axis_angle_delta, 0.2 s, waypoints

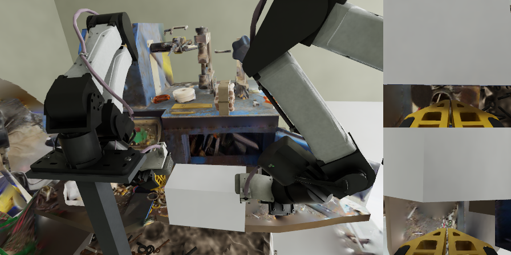R 141 -30 101, 63 44 -64, 71 1 70, 0. L 152 233 108, 25 -54 -80, -95 3 -31, 0. Camera -315 24 492, 89 21 -41, 18 -98 -9

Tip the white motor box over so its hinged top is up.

right position: 0.1 0.2 -3.2; rotation: -0.45 -0.04 -0.89 0.8
left position: -0.4 -0.6 -3.4; rotation: 0.26 0.84 0.48 2.1
